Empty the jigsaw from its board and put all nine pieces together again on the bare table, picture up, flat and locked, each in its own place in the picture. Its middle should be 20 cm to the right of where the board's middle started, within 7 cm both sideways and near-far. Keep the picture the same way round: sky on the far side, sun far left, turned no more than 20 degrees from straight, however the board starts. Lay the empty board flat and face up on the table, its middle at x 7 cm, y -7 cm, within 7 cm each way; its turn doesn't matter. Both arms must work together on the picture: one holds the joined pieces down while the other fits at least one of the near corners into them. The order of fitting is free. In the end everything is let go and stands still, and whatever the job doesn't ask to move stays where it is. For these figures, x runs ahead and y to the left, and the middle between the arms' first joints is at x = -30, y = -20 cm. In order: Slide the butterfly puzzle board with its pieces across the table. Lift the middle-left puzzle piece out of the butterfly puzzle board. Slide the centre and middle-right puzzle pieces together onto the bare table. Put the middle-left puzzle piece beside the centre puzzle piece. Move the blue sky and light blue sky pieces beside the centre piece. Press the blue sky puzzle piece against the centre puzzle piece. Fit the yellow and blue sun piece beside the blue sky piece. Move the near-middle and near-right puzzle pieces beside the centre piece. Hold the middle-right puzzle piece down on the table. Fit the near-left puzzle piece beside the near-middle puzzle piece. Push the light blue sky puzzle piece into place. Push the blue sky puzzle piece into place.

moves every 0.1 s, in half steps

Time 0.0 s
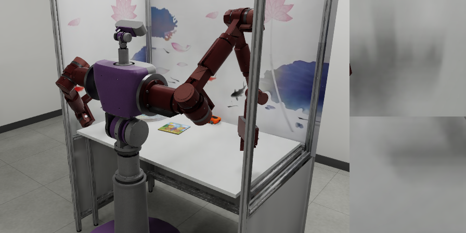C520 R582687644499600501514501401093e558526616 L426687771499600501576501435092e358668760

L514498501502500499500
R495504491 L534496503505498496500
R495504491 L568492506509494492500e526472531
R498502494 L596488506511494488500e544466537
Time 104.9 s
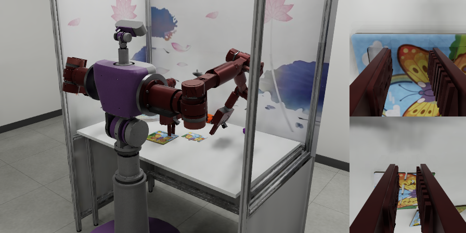C520 R550695730456589510452486413012e567573650 L489700737500600500442500419023e408637773

L376500461498502501489e411544515
L389502460498502501489
L402502467498500501492
L452514477
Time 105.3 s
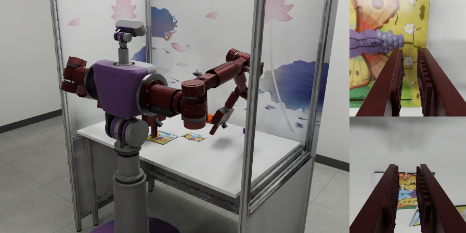C520 R550695730456589510452486413012e567573650 L468701730499600499441499419010e393644775

L494524484e493530485
L505514493e500522487
L500504497
hold
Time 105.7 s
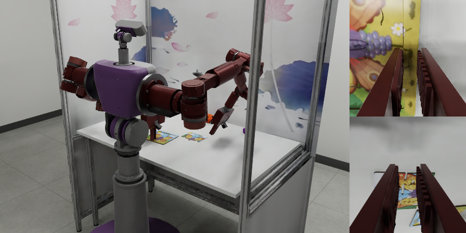C520 R550695730456589510452486413012e567573650 L467704728499600499442498419010e392647774

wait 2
L503502500
L505506503
L507508505
L507506505500502500500
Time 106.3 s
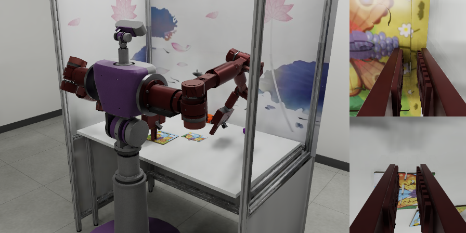C520 R550695730456589510452486413012e567573650 L468704729498600499441498419010e392647774

L504506502
L500508500e497520490
L499508498e495522488
L499506498
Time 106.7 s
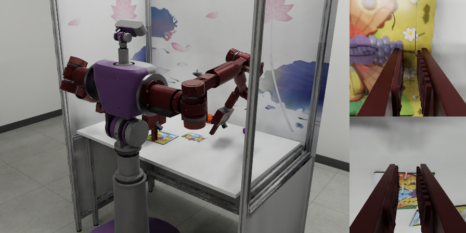C520 R550695730456589510452486413012e567573650 L469705730499600499441499419010e392649772

L500502500
hold
L501502502500500500507
L503502503500500500507
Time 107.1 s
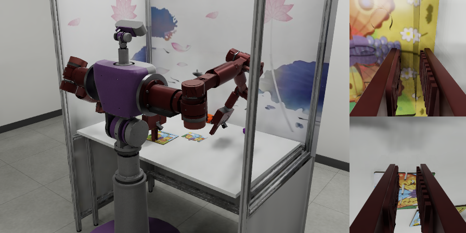C520 R550695730456589510452486413012e567573650 L469705730499600499441499419015e392650772

L503502503
L503502503
L501502504500500500508e498514491
L503500503500500500508e498516491
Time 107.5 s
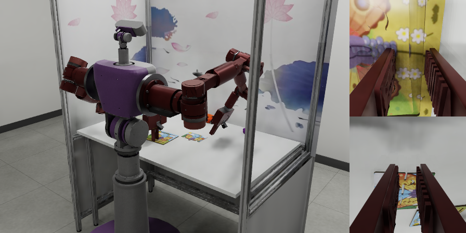C520 R550695730456589510452486413012e567573650 L470705731500600499441499419023e392650772

L501502502
L503502503
hold
L501502502500500500509
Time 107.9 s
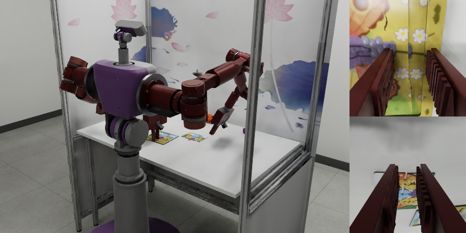C520 R550695730456589510452486413012e567573650 L470705731499600499441499419027e392651771

L503502503500500500509
L504500505
L501500502e499512493
Le498514491
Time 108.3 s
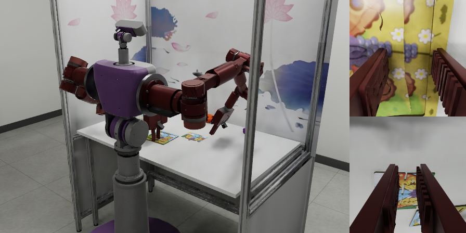C520 R550695730456589510452486413012e567573650 L471705732499600499441499419032e392652771

hold
hold
hold
L498502501
L500500500
hold
L500498500
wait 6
L501488502
L505478503
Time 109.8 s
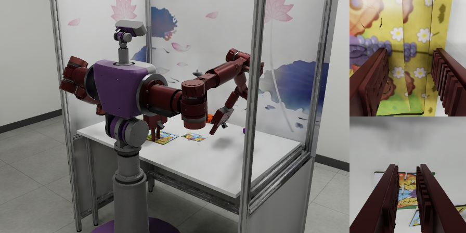C520 R550695730456589510452486413012e567573650 L471704732499600499441499420032e393652770

L526480515502500499515
L545480525503500497515
L534498513
L519516497
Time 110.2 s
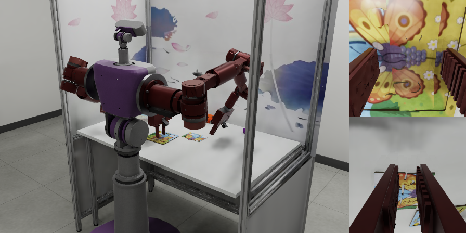C520 R550695730456589510452486413012e567573650 L478702736500600501441501419047e398650771

L506512495
Le500510494
Le500508494
hold
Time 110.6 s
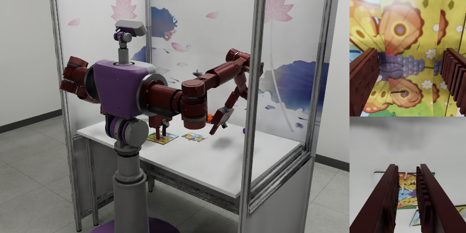C520 R550695730456589510452486413012e567573650 L478703735500600500441500419047e398651770

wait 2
L502502499
hold
L502504499
L503504497
L503504497
L502506499
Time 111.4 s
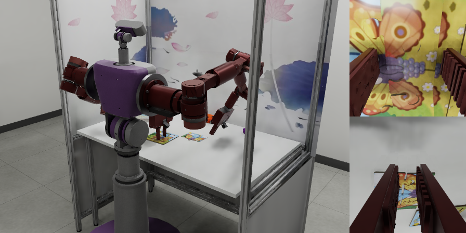C520 R550695730456589510452486413012e567573650 L478704734500600500441500419047e399651769

hold
hold
L501504502
L500506503
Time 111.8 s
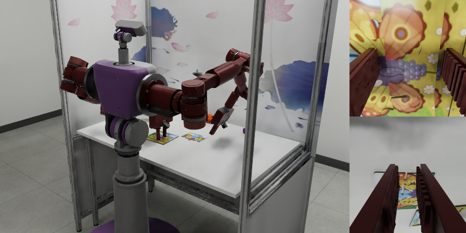C520 R550695730456589510452486413012e567573650 L479704734500600500441500419047e399651769

hold
L500502500
L502504499
L500506500
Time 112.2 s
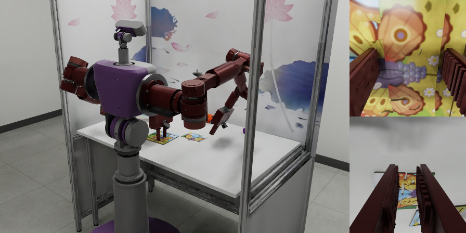C520 R550695730456589510452486413012e567573650 L479705734500600500441500420047e398652769

L500506500
L500504500
L500504500
L500506500
L500500500
L500500500
L500500500
L500498500
hold
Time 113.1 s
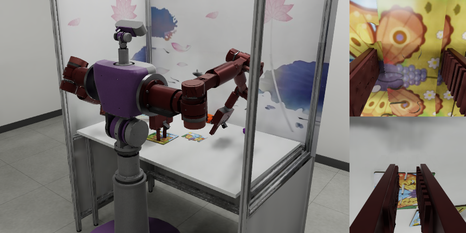C520 R550695730456589510452486413012e567573650 L479706734500600500440500420047e398652769

L500500500500500500487
L500500500500500500487
L500500500500500500495
L498500501500500500495
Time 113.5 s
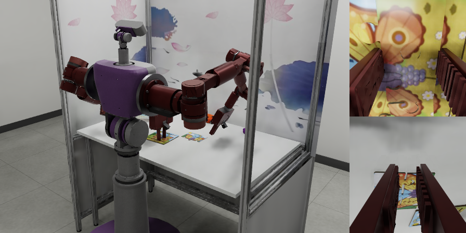C520 R550695730456589510452486413012e567573650 L479706734500600500440500420039e399652769

L500500500500500500495
L500500500500500500505
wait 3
L500488500
L500476500
L532478494
L563482491
L591488487
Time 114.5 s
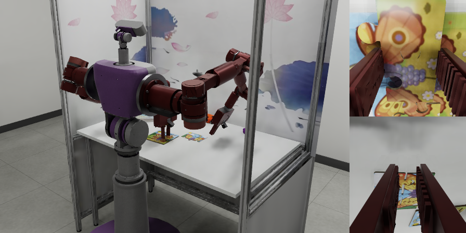C520 R550695730456589510452486413012e567573650 L485702734500600500441500419039e405649768

L609492484500502500500
L614494483
L614492480500504500500
L595496483
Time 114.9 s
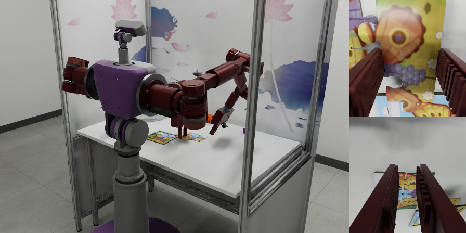C520 R550695730456589510452486413012e567573650 L511701730500600500439500421039e426642759

L575502484
L545512486
L521520490
L506512495
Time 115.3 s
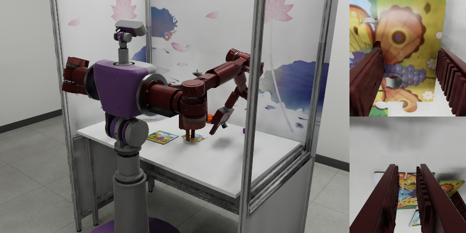C520 R550695730456589510452486413012e567573650 L520703728500600500439500421039e434640753

hold
hold
hold
L504506499
L506512500
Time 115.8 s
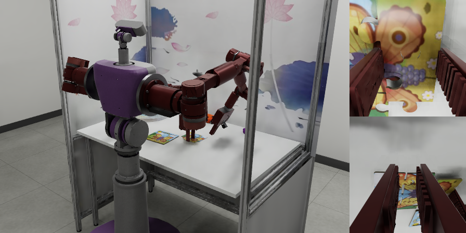C520 R550695730456589510452486413012e567573650 L520704728500600500439500421039e434640753

L503508500
hold
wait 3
L500502500
L502502499
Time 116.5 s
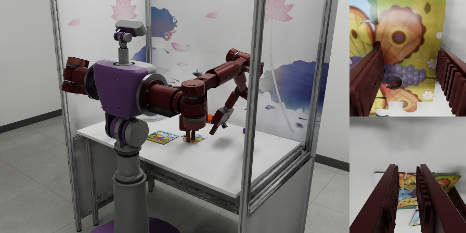C520 R550695730456589510452486413012e567573650 L520705728500600500439500421039e434641753

hold
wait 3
L503500500
hold
hold
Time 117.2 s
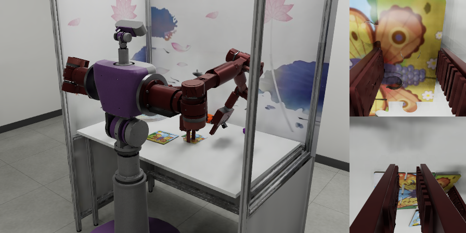C520 R550695730456589510452486413012e567573650 L521705728499600500439500421039e435641752

hold
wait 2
L500502500500498500514
L500502500500498500509
hold
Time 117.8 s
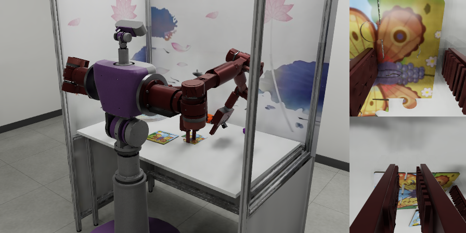C520 R550695730456589510452486413012e567573651 L521705728500600500439500420049e435640752

hold
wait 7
R490500501498498501500 L497486500
R478502502 L493472501
R453504503500496500495 L452480514500496500500
